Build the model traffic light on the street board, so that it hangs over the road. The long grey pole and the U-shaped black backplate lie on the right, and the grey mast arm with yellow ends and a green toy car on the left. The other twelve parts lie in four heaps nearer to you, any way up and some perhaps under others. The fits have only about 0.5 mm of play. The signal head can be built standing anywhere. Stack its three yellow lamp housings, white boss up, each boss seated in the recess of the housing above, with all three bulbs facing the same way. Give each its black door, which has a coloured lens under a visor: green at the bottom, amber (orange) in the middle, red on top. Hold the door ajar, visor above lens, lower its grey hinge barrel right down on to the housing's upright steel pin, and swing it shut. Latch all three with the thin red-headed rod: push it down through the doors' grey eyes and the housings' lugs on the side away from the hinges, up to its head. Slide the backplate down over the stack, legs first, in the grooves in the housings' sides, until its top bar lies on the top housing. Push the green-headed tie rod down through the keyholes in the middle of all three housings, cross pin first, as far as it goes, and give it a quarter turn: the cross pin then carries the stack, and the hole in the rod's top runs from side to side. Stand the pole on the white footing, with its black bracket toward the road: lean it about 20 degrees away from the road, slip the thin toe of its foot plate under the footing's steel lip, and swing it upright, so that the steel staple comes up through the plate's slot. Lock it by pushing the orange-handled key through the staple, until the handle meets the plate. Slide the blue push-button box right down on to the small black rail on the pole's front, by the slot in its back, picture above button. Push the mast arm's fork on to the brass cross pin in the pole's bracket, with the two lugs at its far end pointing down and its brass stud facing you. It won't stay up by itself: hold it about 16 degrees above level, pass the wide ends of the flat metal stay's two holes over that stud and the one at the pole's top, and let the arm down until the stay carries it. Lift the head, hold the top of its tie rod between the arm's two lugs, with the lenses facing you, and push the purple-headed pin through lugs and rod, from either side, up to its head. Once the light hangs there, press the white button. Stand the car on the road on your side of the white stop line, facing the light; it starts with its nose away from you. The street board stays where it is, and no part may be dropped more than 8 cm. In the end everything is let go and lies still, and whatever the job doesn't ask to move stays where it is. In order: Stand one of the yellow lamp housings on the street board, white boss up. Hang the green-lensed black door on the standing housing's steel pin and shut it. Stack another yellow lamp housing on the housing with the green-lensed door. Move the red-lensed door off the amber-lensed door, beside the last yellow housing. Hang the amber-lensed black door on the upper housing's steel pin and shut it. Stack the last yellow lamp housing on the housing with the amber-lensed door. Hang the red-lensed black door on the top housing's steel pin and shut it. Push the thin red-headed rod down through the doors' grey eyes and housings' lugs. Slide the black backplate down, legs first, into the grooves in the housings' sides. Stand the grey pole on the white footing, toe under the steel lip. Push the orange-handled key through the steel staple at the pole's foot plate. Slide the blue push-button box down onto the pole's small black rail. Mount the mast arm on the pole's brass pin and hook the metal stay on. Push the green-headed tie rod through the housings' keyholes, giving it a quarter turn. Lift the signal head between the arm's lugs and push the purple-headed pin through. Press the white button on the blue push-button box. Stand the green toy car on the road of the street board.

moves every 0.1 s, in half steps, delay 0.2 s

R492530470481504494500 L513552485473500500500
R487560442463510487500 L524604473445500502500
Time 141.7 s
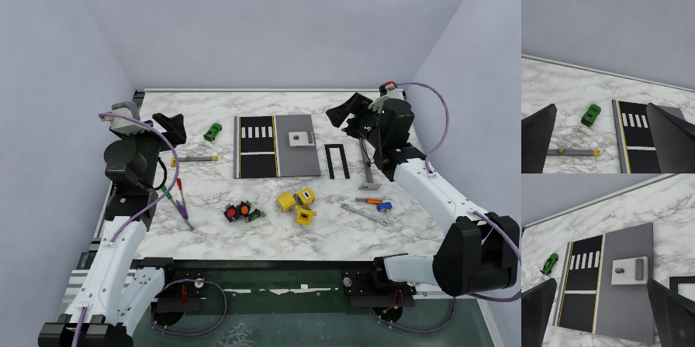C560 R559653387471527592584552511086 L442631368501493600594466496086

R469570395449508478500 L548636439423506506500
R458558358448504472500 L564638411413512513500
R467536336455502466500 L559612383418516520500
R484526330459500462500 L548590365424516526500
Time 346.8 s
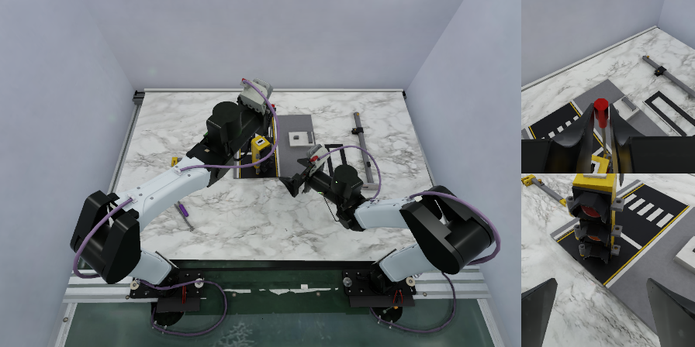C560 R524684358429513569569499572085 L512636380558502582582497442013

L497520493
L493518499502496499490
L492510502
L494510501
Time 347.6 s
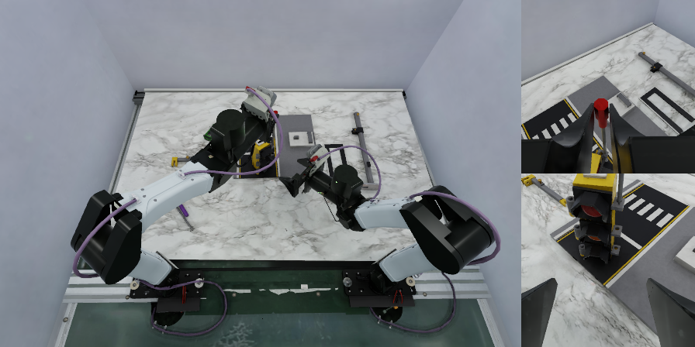C560 R524684358429513569569499572085 L513640379558502581581497442013

L486510509
L486510509
L488510508
L488510508
L488510508
L488510508
L493510503
L496510502
L498508501
L500508500
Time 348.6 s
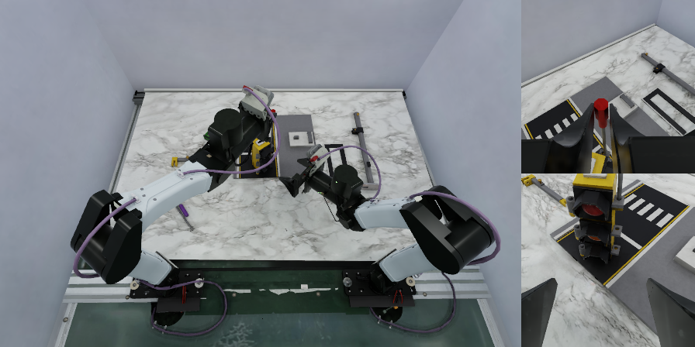C560 R524684358429513569569499572085 L512640379558501582582497442013

L500508500
L498508501
L500508500
L500508500
L500508500
L500508500
L500508500
L499502498
L498494496
L497494499
L495492503
L495492503
L494492501
L496492500
L496494500
L496492500
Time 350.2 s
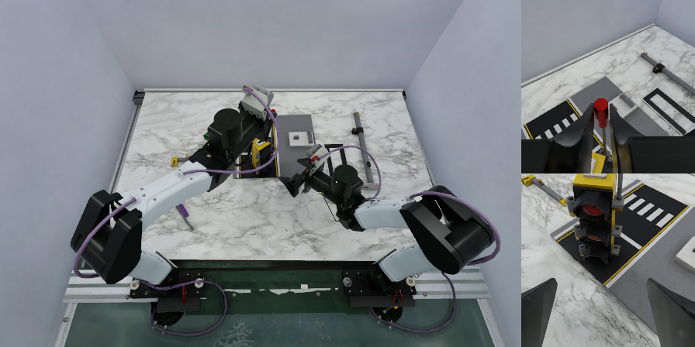C560 R524684358429513569569499572085 L512640379558501581581497442013

L494492501
L494494501
L496494500
L497494499
L501488497
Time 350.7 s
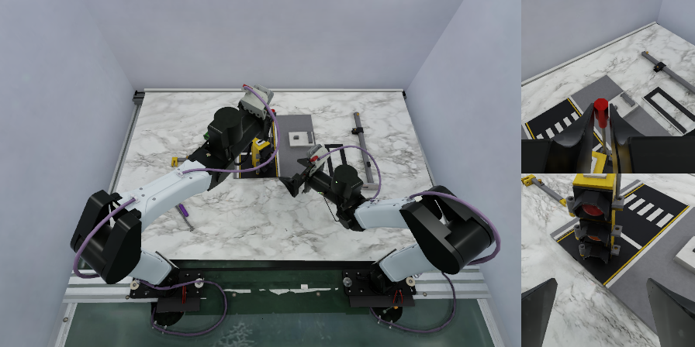C560 R524684358429513569569499572085 L511640380557504582582497443013

L504472498508500494490
L504470500510500493490
L504470500510500493490
L506494499510500493490
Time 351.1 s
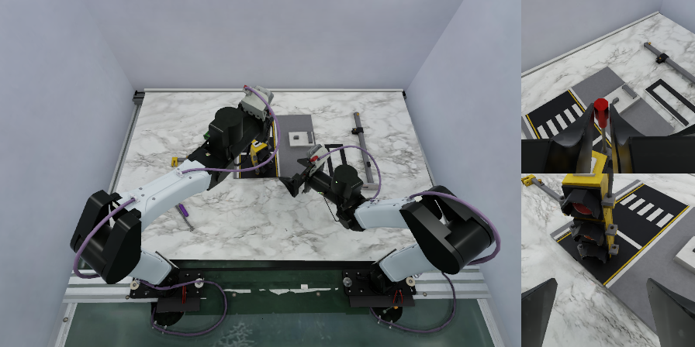C560 R524684358429513569569499572085 L511643380557508582582498443013

L508516498509500491490
L508520498508500494490
L506524499
L505518502
L507518501
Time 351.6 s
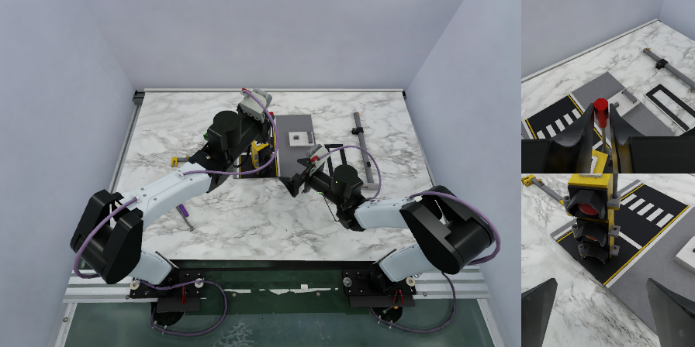C560 R524684358429513569569499572085 L511642380557503582582497443013

L507520501
L507522501
L504522500
L504520500
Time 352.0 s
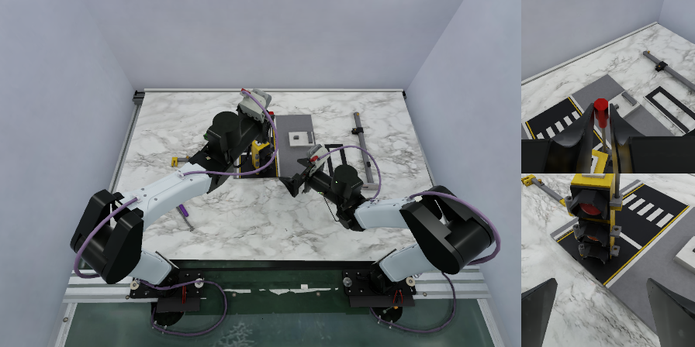C560 R524684358429513569569499572085 L511642380557501582582497443013

L502514499
L502506499
hold
hold
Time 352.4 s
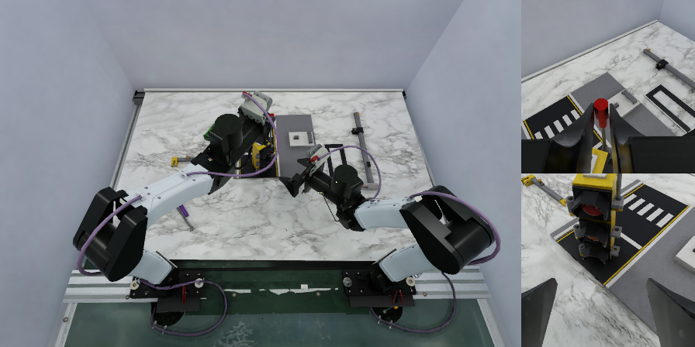C560 R524684358429513569569499572085 L511644380557502582582497443013

hold
L499508503499500498490
L497512504
L498518505498498496490
L498522505
L495524504
L495526504496500497490
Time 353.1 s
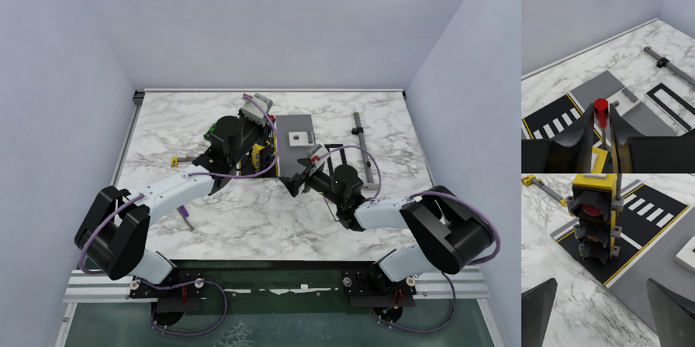C560 R524684358429513569569499572085 L511647380557503582582497443013

L495516504
L495506504
L496500502
hold
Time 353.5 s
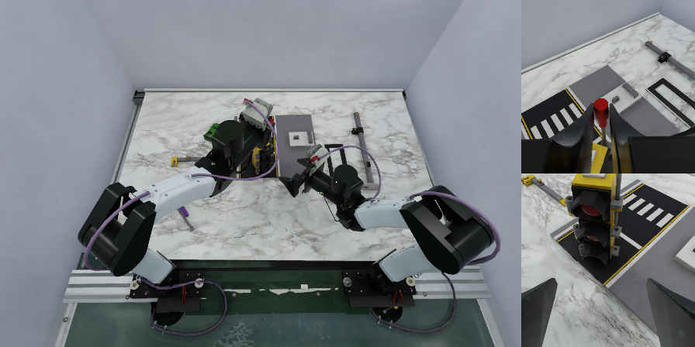C560 R524684358429513569569499572085 L511650380557504582582497443013

hold
L496500502
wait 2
L500498500
L501498502501500497490
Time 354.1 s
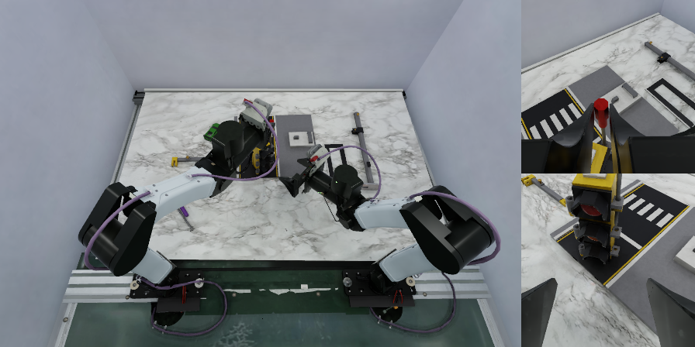C560 R524684358429513569569499572085 L511651380557503582582496443013

L501500502
L499504503
L499506503
L499508503
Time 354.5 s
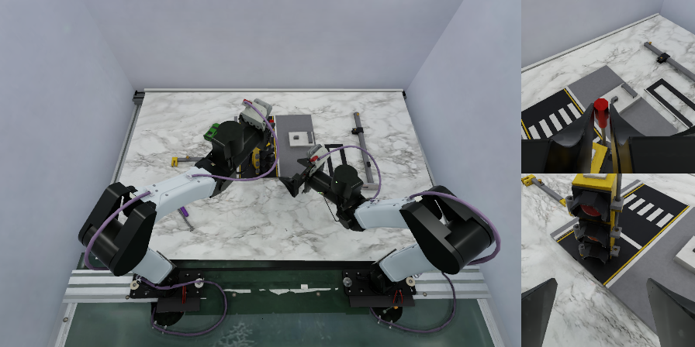C560 R524684358429513569569499572085 L511651380557503582582496443013

L501510502
L501506502
hold
hold
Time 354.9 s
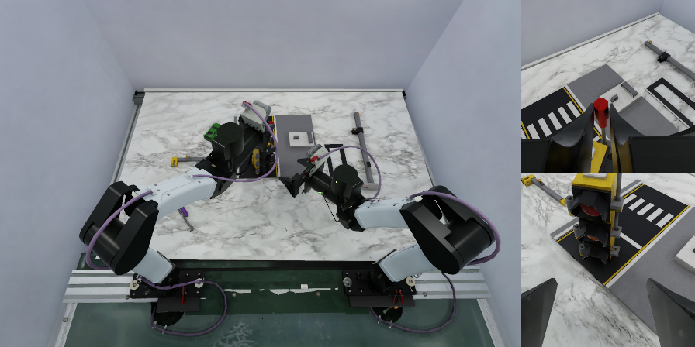C560 R524684358429513569569499572085 L511652380557503582582495443013

hold
hold
hold
hold
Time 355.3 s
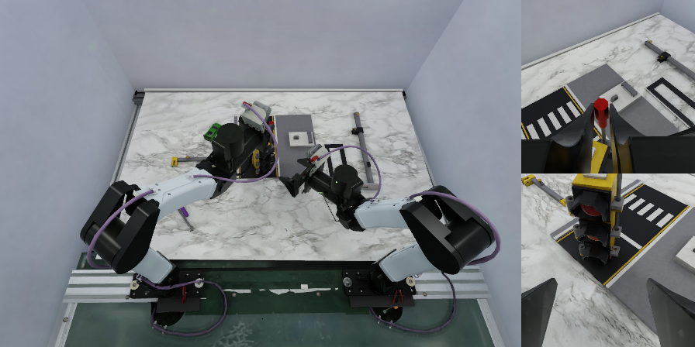C560 R524684358429513569569499572085 L511653380557503582582495443013

hold
L502502499
L504508498504500498490
L504516498
L504524498
L504524498
L504526498
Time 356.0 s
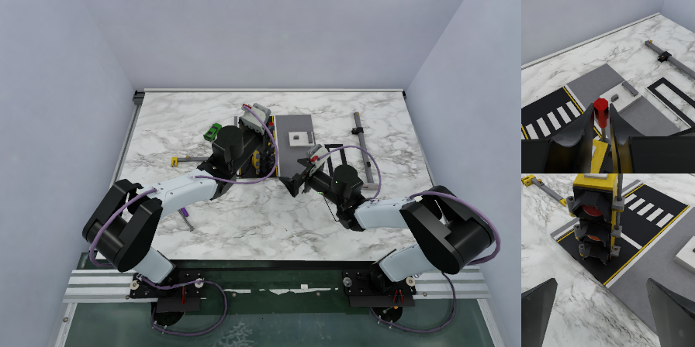C560 R524684358429513569569499572085 L511655380557501582582495444013

L503538496496500502490
L503552496492500506490
L502550495490500507490
L502550495488500508490
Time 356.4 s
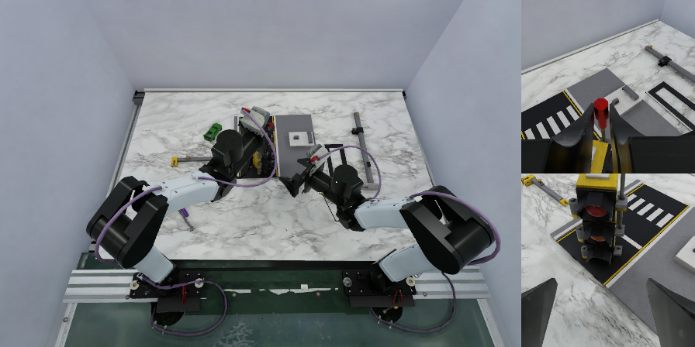C560 R524684358429513569569499572085 L511655380557496582582495443013

L501550493486500509490
L502550495485500510490
L502550495485500510490
L502550495485500510490
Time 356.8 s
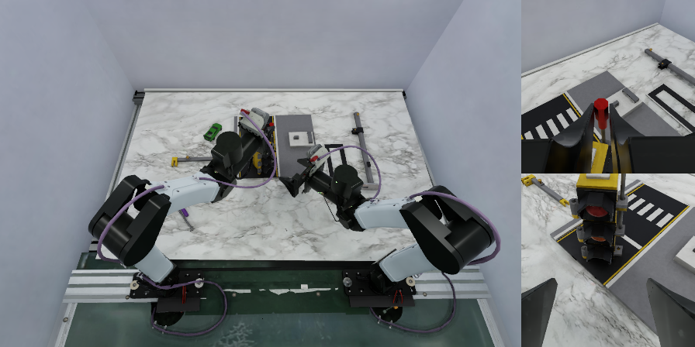C560 R524684358429513569569499572085 L511655380557495582582495443013

L502548495485500510490
L499540494488500508490
L497520495495498507490
L496506497
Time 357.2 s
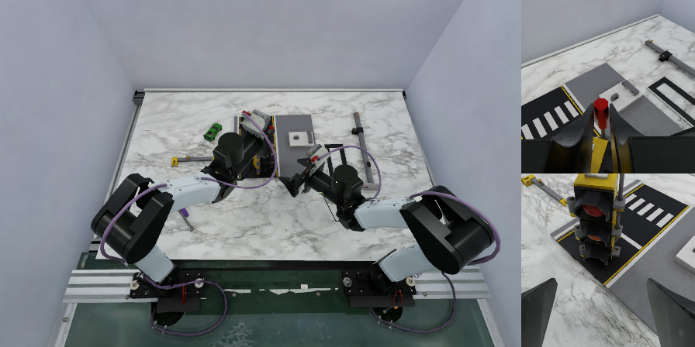C560 R524684358429513569569499572085 L511660380557501582582495443013

hold
L500494500
L500490500
L500490500
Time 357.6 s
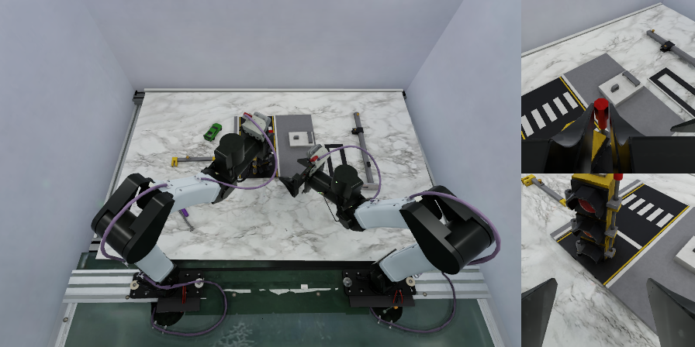C560 R524684358429513569569499572085 L511662380557504582582495444013

L500490500
L500490500
L500490500
L500490500
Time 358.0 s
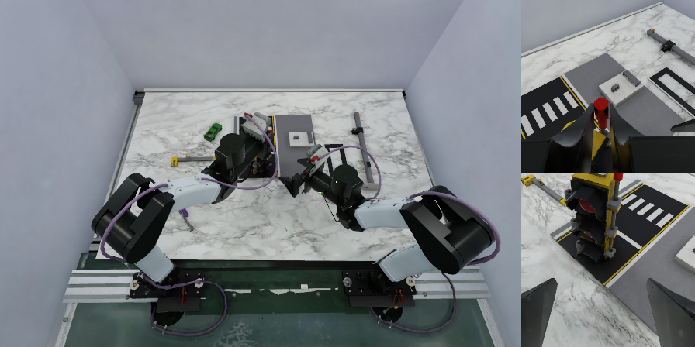C560 R524684358429513569569499572085 L511662380557504582582495444013

L498490501
R480496501506496504500 L497492495505500497490
R461494501515490508500 L496492487509500496490
R435526498512484507500 L496492487509500496490
R410560493508478503500 L497490490509498496490
R404578495501476497500 L500486496506500495490
R406570508501478497500 L501488497505500496490
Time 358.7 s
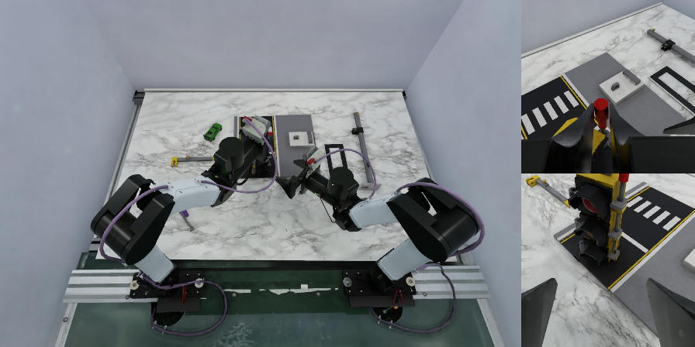C560 R519691357425514565566499575085 L511663378556502583583497444013

R429528532505486502500 L502488499505500496490
R448502548508492503500 L502488499505500496490
R467484536509496505500 L502488499
R478486524508496503500 L502488499
